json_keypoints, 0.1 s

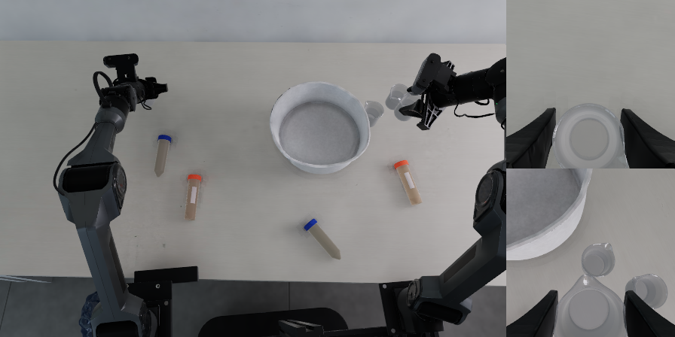R 433 -340 185, 34 43 -84, 86 -51 8, 51. L 605 315 63, 64 1 -77, 2 -100 0, 53. Camera 4 37 959, 35 -1 -94, -7 -100 -2
{"right": {"points": [393.0, -391.6, 286.2, 402.7, -322.2, 182.5, 463.7, -358.6, 188.3]}, "left": {"points": [528.6, 313.2, 155.0, 606.0, 278.8, 62.6, 604.5, 351.2, 62.7]}}

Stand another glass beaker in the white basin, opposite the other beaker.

{"right": {"points": [392.1, -388.6, 289.6, 407.1, -322.8, 185.8, 459.5, -353.6, 191.8]}, "left": {"points": [525.5, 309.7, 167.7, 602.4, 279.4, 75.3, 602.0, 341.4, 75.4]}}
